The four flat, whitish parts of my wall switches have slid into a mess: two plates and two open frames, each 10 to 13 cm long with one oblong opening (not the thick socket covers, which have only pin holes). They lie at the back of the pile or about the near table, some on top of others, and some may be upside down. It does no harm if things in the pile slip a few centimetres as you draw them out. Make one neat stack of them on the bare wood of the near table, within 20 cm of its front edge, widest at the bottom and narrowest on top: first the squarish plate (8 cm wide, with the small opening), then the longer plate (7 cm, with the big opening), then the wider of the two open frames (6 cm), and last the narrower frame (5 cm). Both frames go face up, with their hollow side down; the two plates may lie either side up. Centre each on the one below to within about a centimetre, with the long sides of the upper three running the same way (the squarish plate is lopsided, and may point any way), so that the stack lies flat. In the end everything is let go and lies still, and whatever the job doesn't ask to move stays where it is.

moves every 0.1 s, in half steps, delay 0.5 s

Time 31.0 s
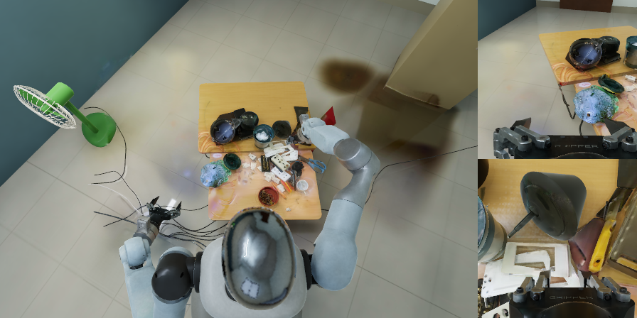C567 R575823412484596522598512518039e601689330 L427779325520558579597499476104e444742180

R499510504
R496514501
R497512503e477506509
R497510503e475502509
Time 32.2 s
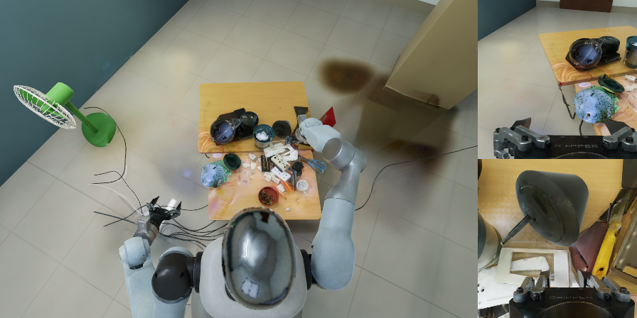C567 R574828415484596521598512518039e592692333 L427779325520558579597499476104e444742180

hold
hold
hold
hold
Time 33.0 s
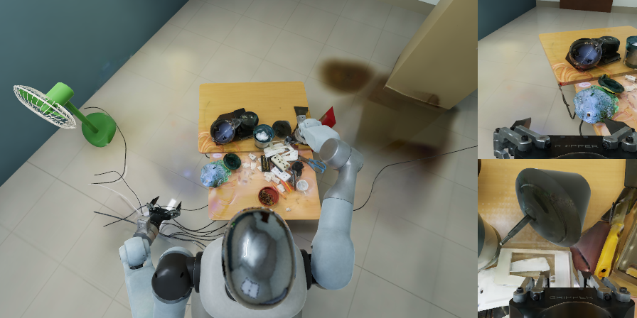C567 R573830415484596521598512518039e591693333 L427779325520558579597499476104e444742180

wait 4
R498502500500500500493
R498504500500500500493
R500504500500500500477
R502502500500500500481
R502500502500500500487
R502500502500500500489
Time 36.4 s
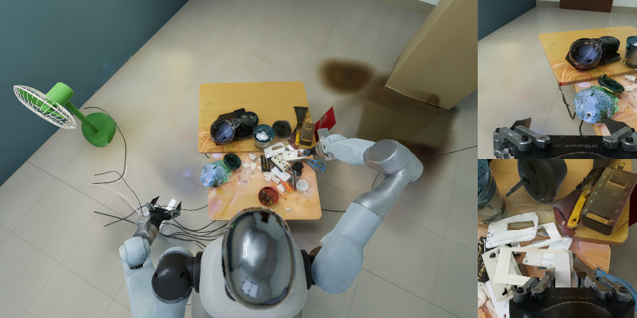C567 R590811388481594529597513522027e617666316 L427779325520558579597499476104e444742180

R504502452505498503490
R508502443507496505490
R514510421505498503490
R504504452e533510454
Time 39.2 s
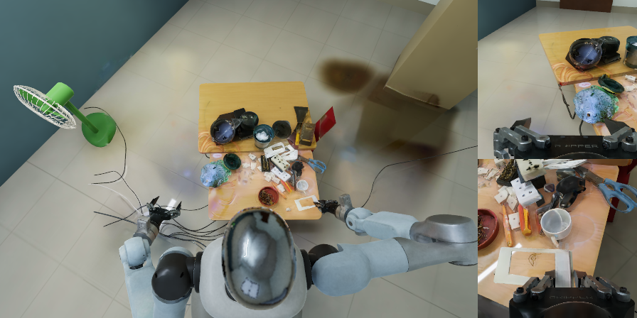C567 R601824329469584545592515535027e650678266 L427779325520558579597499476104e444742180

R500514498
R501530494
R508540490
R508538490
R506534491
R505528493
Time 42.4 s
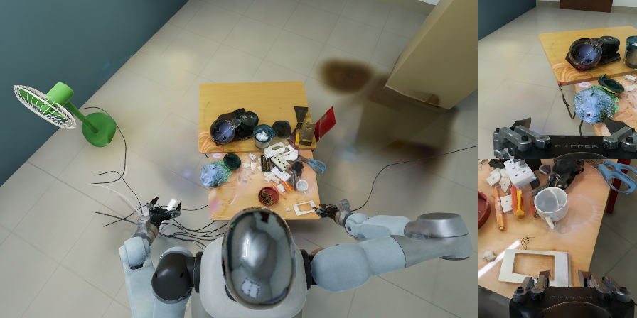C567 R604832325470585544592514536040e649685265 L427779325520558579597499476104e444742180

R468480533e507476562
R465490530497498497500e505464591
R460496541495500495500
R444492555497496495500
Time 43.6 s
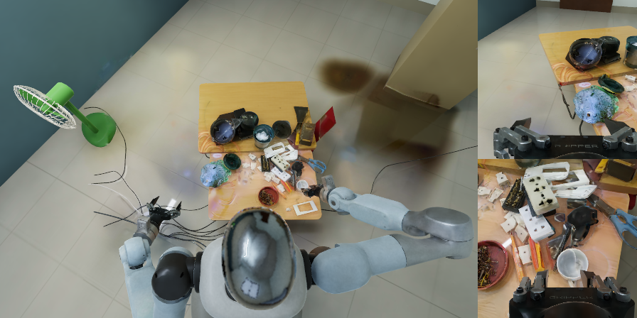C567 R586814347477588542594508533049e648681272 L427779325520558579597499476104e444742180

R469494539e480508539
R471496539499500496507
R465498546496502493507
R452490561498500492505
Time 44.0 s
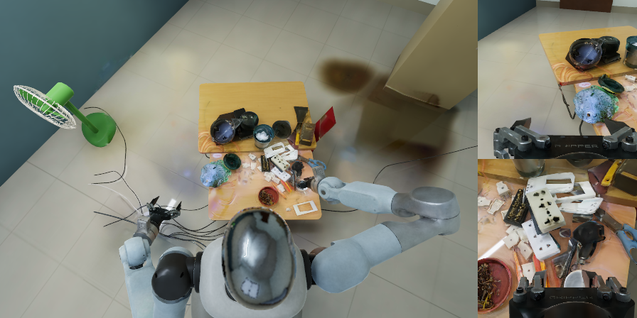C567 R578812356481589540594506532051e643679287 L427779325520558579597499476104e444742180

R470494541e475508536
R472498541499500496500e474514532
R467504548497502495500
R452498563499500494500
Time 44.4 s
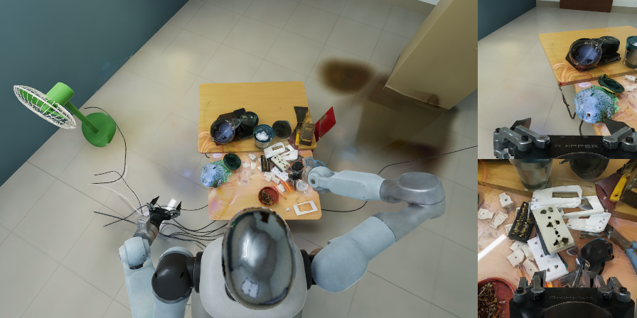C567 R571811365484591539595503532055e637679298 L427779325520558579597499476104e444742180

R470500543
R476508542501500496500
R472518549499500494500
R459518558499500494500
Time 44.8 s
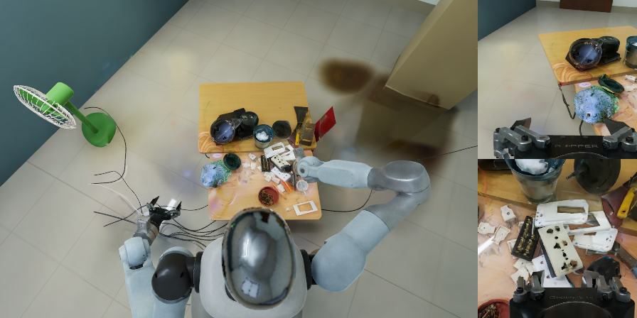C567 R563810374487592537595500532058e629680308 L427779325520558579597499476104e444742180

R475512544e463524528
R483514534499502496500e472524520
R486518532
R480516529499500496500
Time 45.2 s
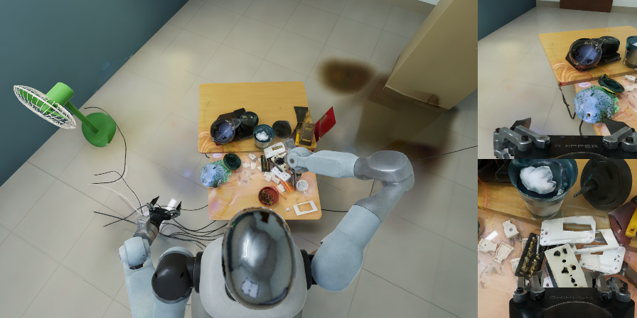C567 R556811384490593537595497532058e621682317 L427779325520558579597499476104e444742180

R487512523
R488510519
R493508516
R492508512
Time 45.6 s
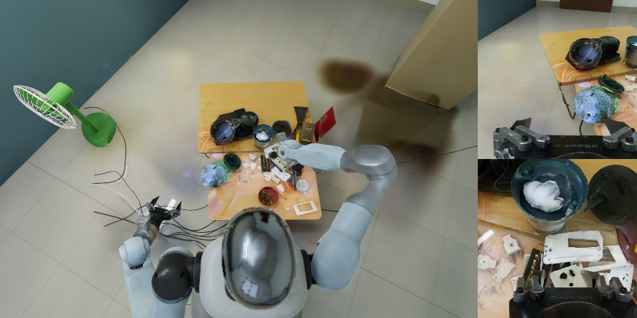C567 R551814392493593536595495531058e612685323 L427779325520558579597499476104e444742180

R492506510498500498500e476496513
R491506508e476494513
R494504511
R496506509
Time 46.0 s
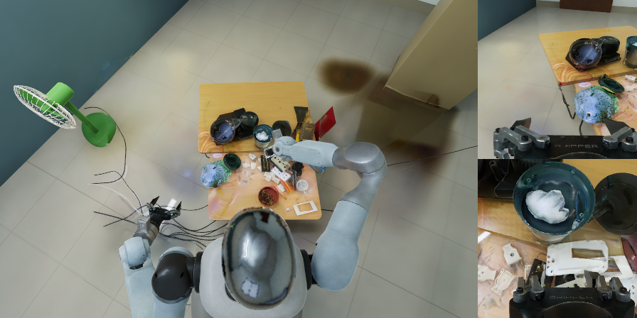C567 R548816397495593536595494531058e607688326 L427779325520558579597499476104e444742180

R495506505
R498504500
R500502498
Re493494504
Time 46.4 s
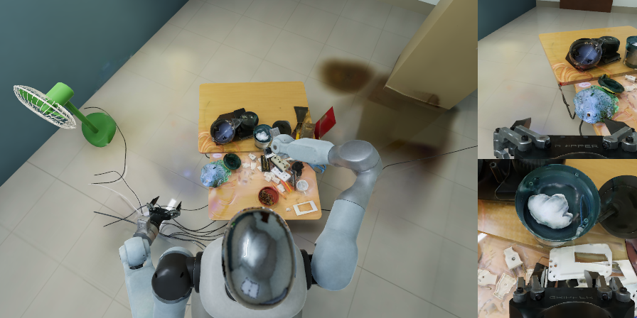C567 R547817399495594535595494531058e604687328 L427779325520558579597499476104e444742180

Re493494504
hold
hold
hold
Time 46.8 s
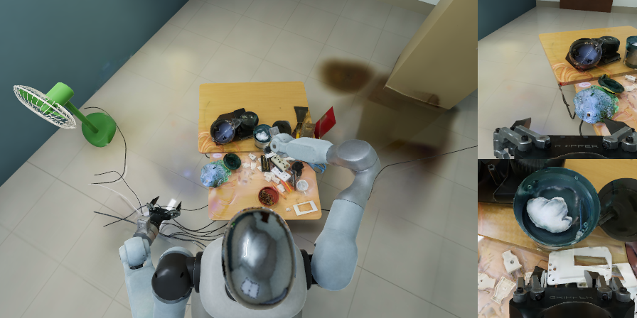C567 R546817400495594535595493531058e602688329 L427779325520558579597499476104e444742180

R497514507
R495526513
R498538519502502502500
R500538520
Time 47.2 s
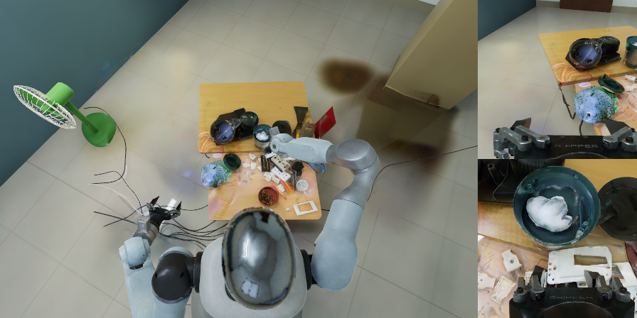C567 R546818400495594535595493531058e602688329 L427779325520558579597499476104e444742180

R501536516500500502500
R501524514
R504520511502502502500
R502518510
R501518506
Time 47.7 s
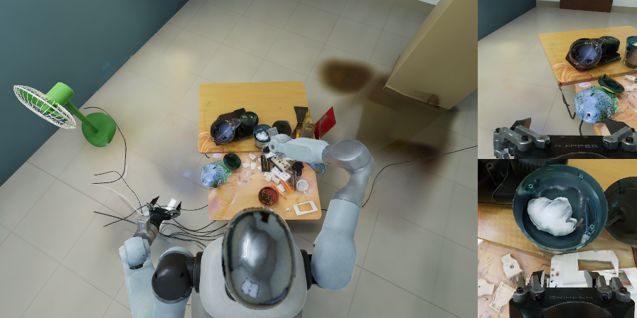C567 R545823403494593535595494531058e599691330 L427779325520558579597499476104e444742180

R502512508
R501510506
R501510504
R501512504
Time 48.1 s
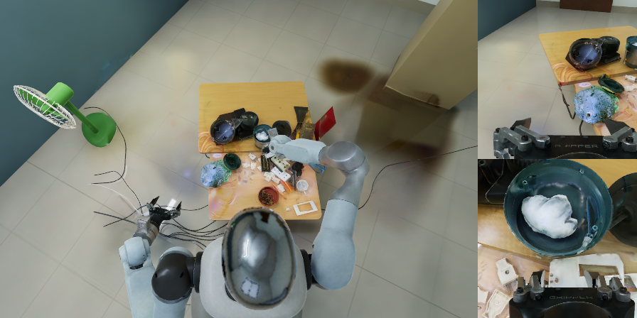C567 R544828405493593536595495531058e597695331 L427779325520558579597499476104e444742180

R503514503
R503510503
R502504502
hold
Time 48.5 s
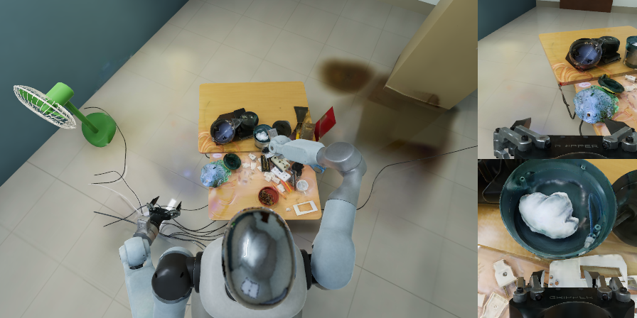C567 R544830406493593536595495531058e596697331 L427779325520558579597499476104e444742180

R502500502500500500477
R502500502500500500477
R502502502500500500484
R502502502500500500488
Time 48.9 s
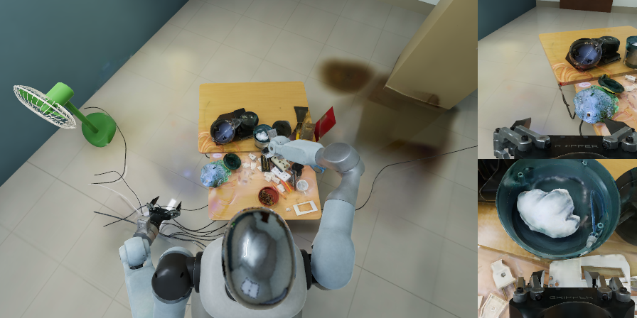C567 R544832407493593536595495531058e595698331 L427779325520558579597499476104e444742180

R502500500500500500488
R500500498500500500488
hold
hold
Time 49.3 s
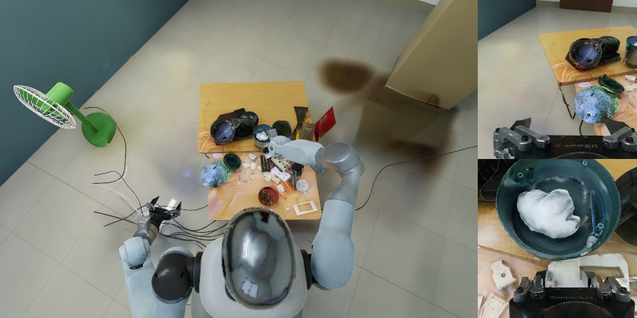C567 R544832407493593536595495531048e595698332 L427779325520558579597499476104e444742180

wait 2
R502490498
R502482498
R503464497
R501454496
R494444489
R486442481
R470452465503496503490
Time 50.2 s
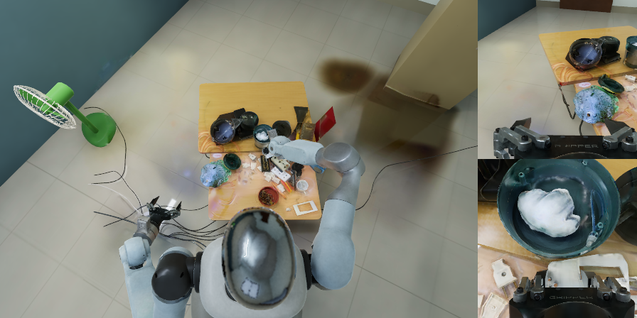C567 R544831406493593536595495531048e595697331 L427779325520558579597499476104e444742180

R459462453505494503490
R453468442503492503490
R463476461501494504490e518496490
R463488463503496503490e517510492
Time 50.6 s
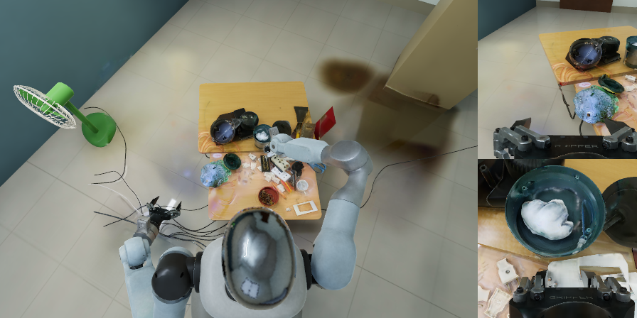C567 R545822404493593536595495530048e599691330 L427779325520558579597499476104e444742180

R457498452505496505490
R444504436503492505490
R465502458503494503490
R463508461503494503490
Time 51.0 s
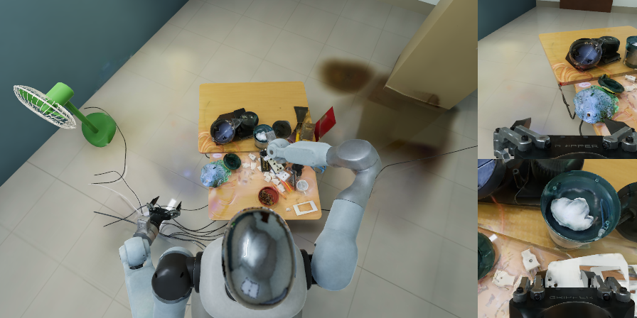C567 R538815396491592538594496534048e603687329 L427779325520558579597499476104e444742180

R458514456505494503490
R446522440503492503490
R464516456e496530501
R465514460503496503490e498534498
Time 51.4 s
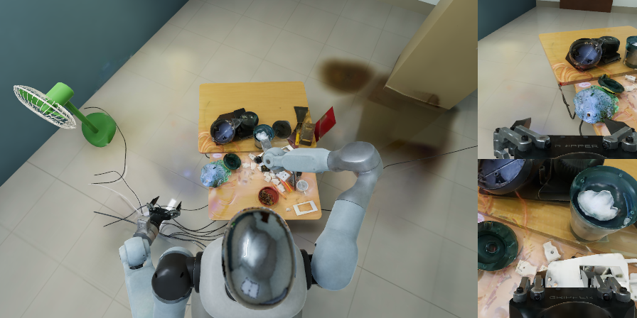C567 R530814387487590541593497537048e604689328 L427779325520558579597499476104e444742180

R458514458505496505490
R449520443503492503490
R462514457502494502490
R471512467502496502490
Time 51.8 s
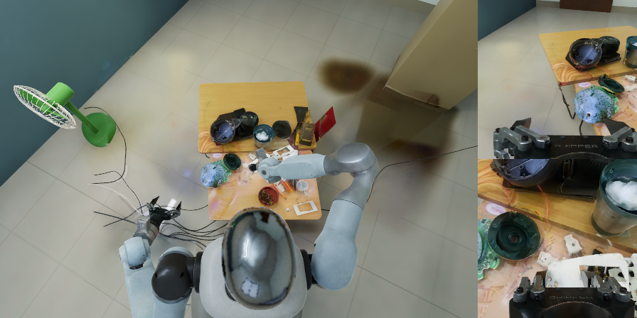C567 R522817378484589543591497541048e603692329 L427779325520558579597499476104e444742180

R473510471502496502490e494528499
R473510471502496502490e495528497
R479508476
R480504484501498504490
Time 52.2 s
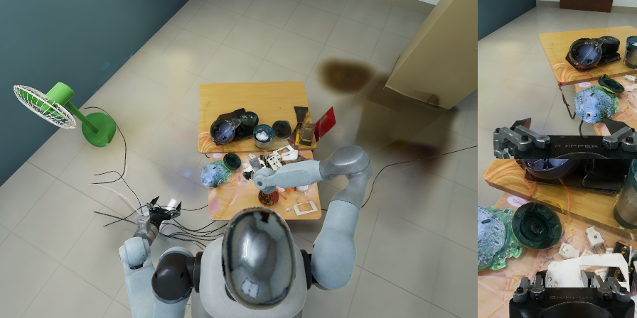C567 R515820370480587545590498544048e601698329 L427779325520558579597499476104e444742180

R483502487
R488504490
R488504490502498500490
R490502490
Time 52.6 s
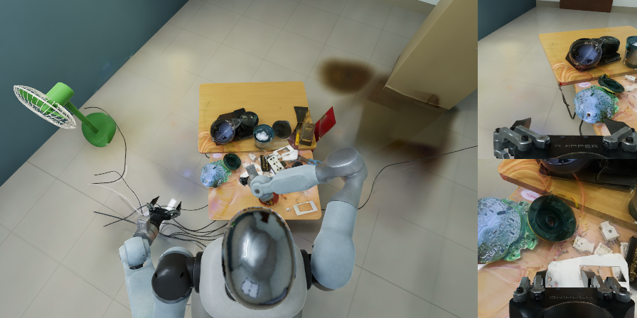C567 R510822364479586546589498546048e599702329 L427779325520558579597499476104e444742180

R490502490
R490502492
R492502493500500502490
R495500497
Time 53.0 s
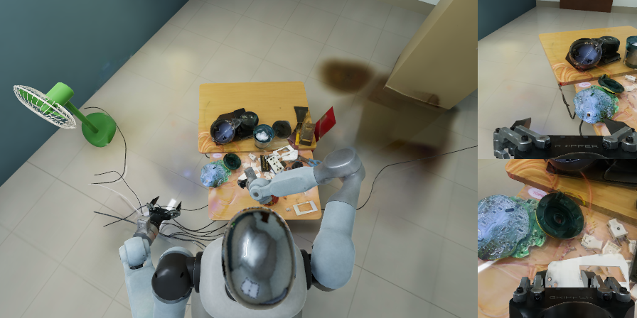C567 R508823362477586546589499546048e598704329 L427779325520558579597499476104e444742180

hold
hold
hold
R495516497
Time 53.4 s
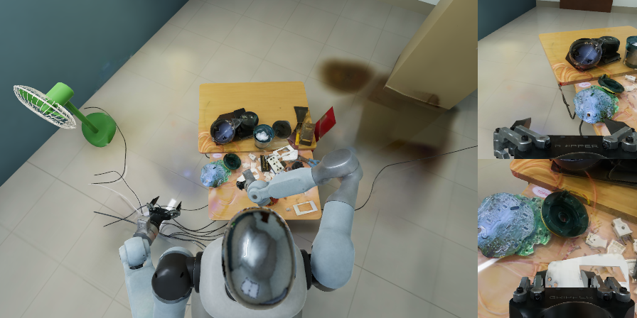C567 R506823360477585547588498547048e596705330 L427779325520558579597499476104e444742180

R492530493
R492540490
R494536491
R494532493
R495524497
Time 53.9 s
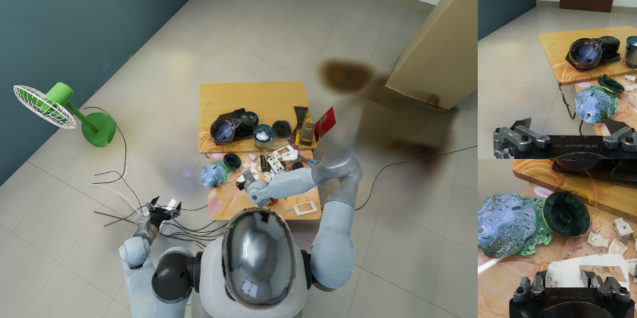C567 R505824359476585547588499547048e596706330 L427779325520558579597499476104e444742180

R495520497e498524492
R498512498e503520493
R500512500
R501510506
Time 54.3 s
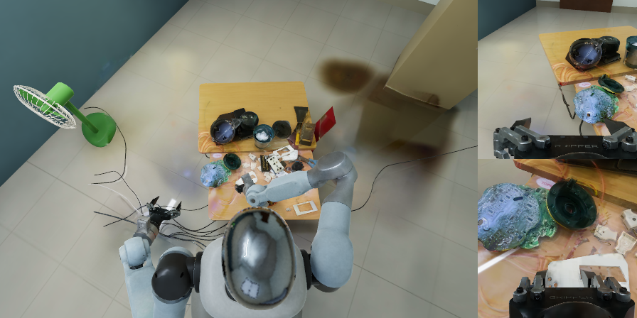C567 R504831357476585547588499547048e593711329 L427779325520558579597499476104e444742180

R501512504
R498512500
R498512500
R498508500
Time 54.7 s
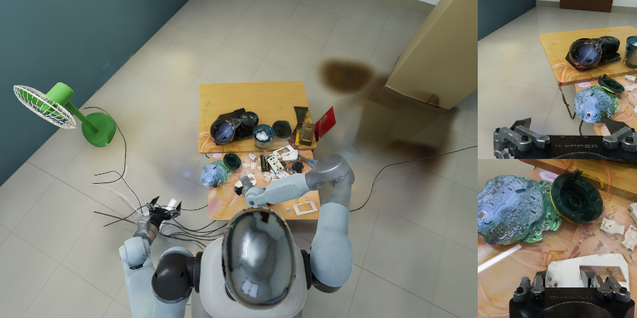C567 R503834356476585546588499547048e592715329 L427779325520558579597499476104e444742180

R498504502502498500516
R500502500502498500516
R500502500500500500513
hold
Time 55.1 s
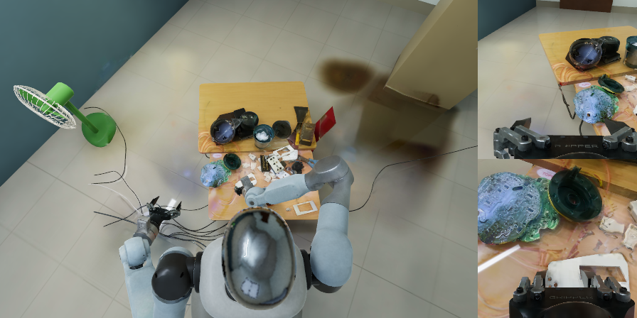C567 R503836357476585547588499547048e592716328 L427779325520558579597499476104e444742180

hold
hold
hold
hold
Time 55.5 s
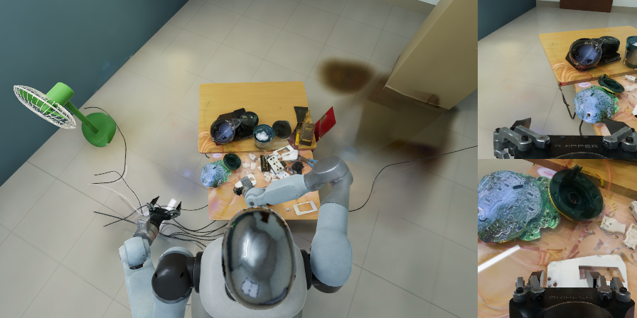C567 R503837357476585547588498547061e592716328 L427779325520558579597499476104e443742180

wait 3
R501476496500494498500 L513508505497504503500
R503452493499490494500 L529516510493506506500
R510432498499486494500 L543518518489510506500e437492513
R512426499499482494500e539446500 L549520520490512508500e423492521
R515424501498482492500e542446495 L553524519488514509500
R504452499499488496500 L535514511493508504500
R517466513499484496500 L540520508489512506500
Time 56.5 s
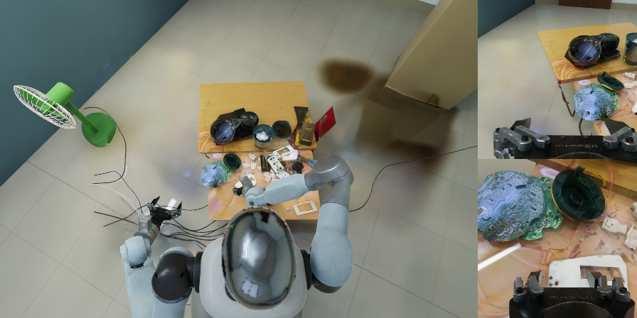C567 R503835356476586546587498550063e593714329 L428781325520560577597500475104e441741181

R543472521496474489500 L553532517486512509500
R544472532498480490500 L551532508486516511500
R542484536500480490500 L551530508486514509495e375434616
R555496537498474488500 L557530519484514510495e375436662
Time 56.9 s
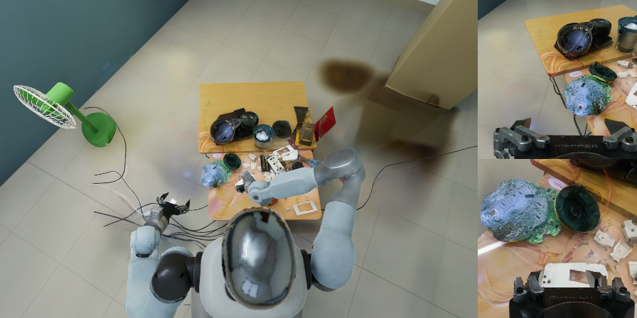C567 R506821356476588542580494559063e599703329 L436784329521567571595503469104e423737186

R551494540500482490500e517462492 L544524515490514510500
R554494542500482490500 L543524518490512510500
R555496537496472489500 L553532519484512510500e452478661
R554494542500482490500 L538518525490514510500e466472636
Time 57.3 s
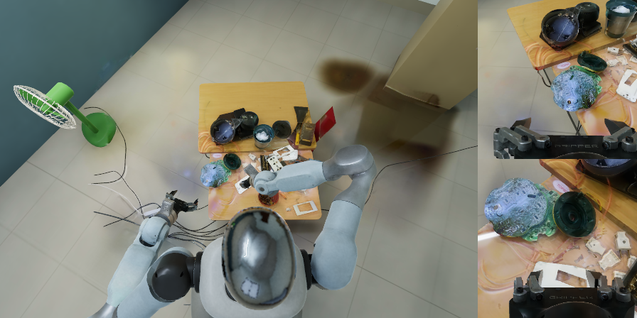C567 R511816359474590535569492572063e603694328 L445790332522574564592505462103e396724201

R552494544500482490500 L538522525490514512500e484482634
R557498537495472487500e477446507 L551528528488514513500
R552494542499482488500e471448510 L543520528490512510500e505482638
R550492545502480489500 L548526533488514513495e518472660
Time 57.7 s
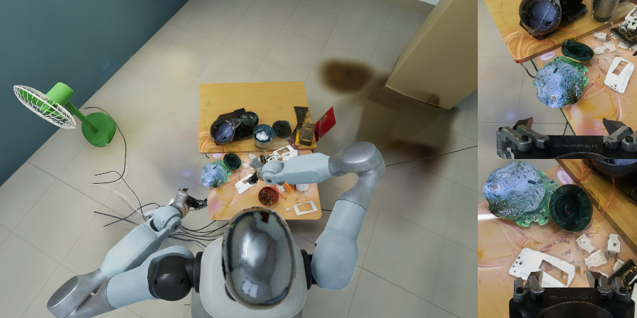C567 R520816364474593528554490584063e605686327 L456796335523581554589506454099e379717228

R557496539498472488500 L553530538487516515495e533466675
R551496540500482490500 L542522534489514515500e534470642
R550494543500482490500 L538520537491514514500e544468632
R555496539496472489500e473480508 L546528533488514513500
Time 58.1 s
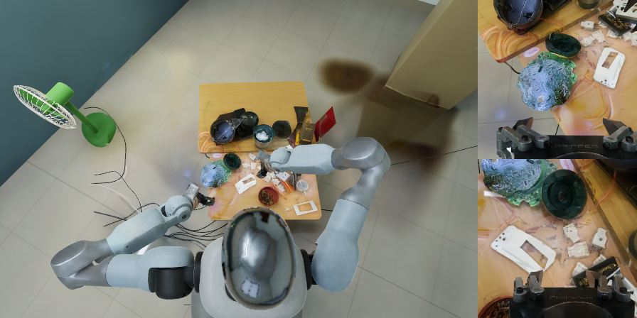C567 R530815372477595521539489592063e604678328 L464800338522586545585506447099e376713254

R550492543500480490500 L534522527492510510500
R552492544501480487500 L534522527490510510500e560464598
R555496537497474486500 L546530525486512513500e581452614
R547494539498482490500 L537518531492510510500
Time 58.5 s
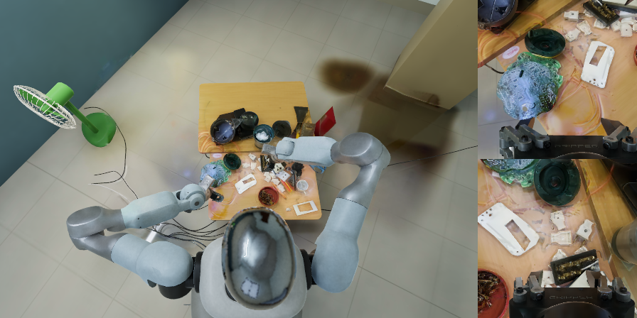C567 R539814378481597516522488597063e600672329 L475806342519592535579506439095e381709281

R550496543500480492500e493510506 L533520530492510510500
R559500545498474488500e491516506 L544530525486512511500e600450587
R551502538498480490500 L540522526490510510500e593450574
R544504544500482492500 L527518533494508511494
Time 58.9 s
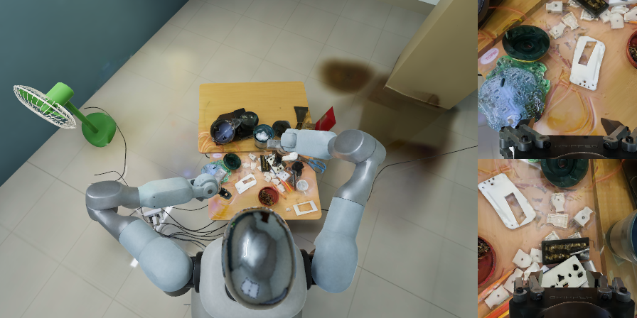C567 R548814384486598510503490599063e595670330 L484812345515596524573505432095e393704302

R551512546498478490500 L534524525490510510494
R556514550498480488500 L540524526490510508500e613452552
R536508535500490492500 L516512525497504507500e578456532
R527508529501492496500e501530504 L509508525499504506500
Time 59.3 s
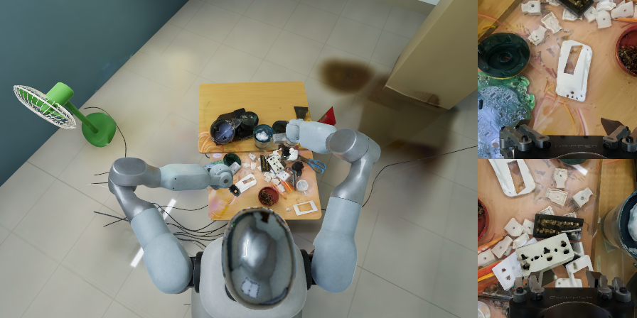C567 R558813392491599506485492599063e592672332 L494817349511598514567503426095e411696320

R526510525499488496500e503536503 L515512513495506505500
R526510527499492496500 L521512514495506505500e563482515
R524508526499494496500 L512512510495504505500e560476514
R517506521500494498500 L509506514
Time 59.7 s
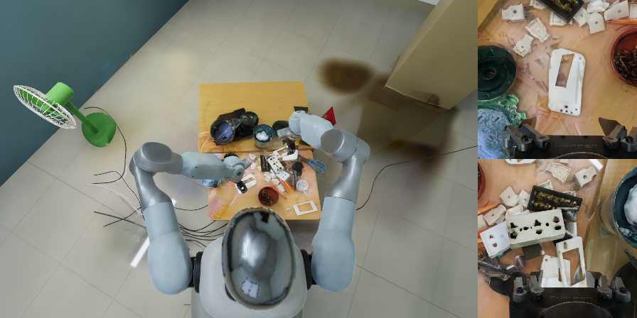C567 R567815400496600504471495596063e588677334 L502821352506600506562501421090e430689330

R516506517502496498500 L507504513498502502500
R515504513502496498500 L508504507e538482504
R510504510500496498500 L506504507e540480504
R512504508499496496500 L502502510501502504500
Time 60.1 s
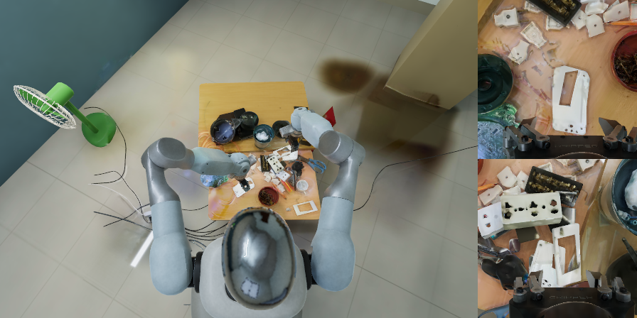C567 R571817404499600502464497593063e587683335 L505823354503600502559500419089e440685333

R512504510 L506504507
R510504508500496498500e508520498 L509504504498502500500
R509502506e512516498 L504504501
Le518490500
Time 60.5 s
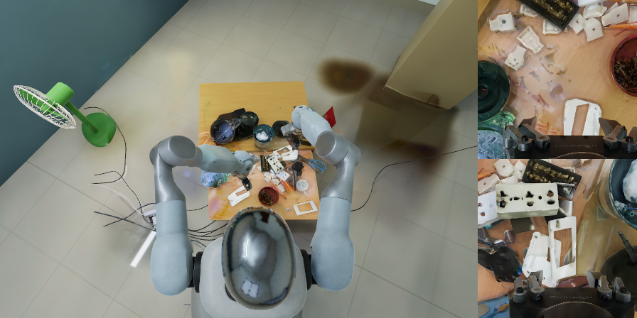C567 R573818407500600503461498592063e585686335 L507824355502600501558499418089e447683334

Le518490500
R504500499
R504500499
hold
